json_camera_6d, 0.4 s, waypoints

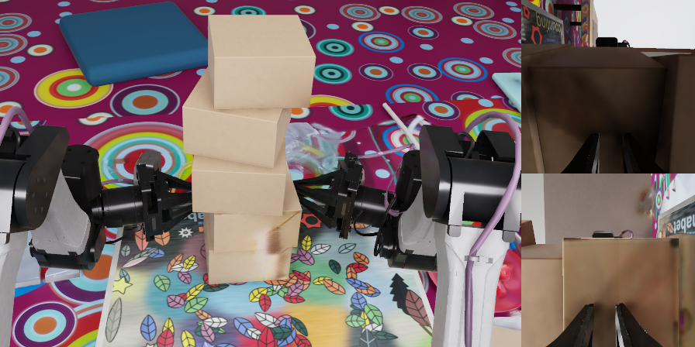R 59 26 918, -96 -21 19, -5 78 62, 13. L -92 34 899, 96 -13 25, 6 -79 -61, 14. Camera 714, 5 -78 -63
{"right": {"position": [0.059, 0.026, 0.918], "rotation": [0.279, -0.586, 0.761, -0.048, 0.783, 0.621], "gripper": 0.013}, "left": {"position": [-0.092, 0.034, 0.899], "rotation": [-0.279, -0.595, 0.754, 0.055, -0.794, -0.606], "gripper": 0.014}}

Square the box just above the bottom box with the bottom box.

{"right": {"position": [0.055, 0.026, 0.918], "rotation": [0.262, -0.585, 0.768, -0.054, 0.786, 0.616], "gripper": 0.012}, "left": {"position": [-0.087, 0.033, 0.900], "rotation": [-0.279, -0.596, 0.753, 0.055, -0.792, -0.608], "gripper": 0.013}}
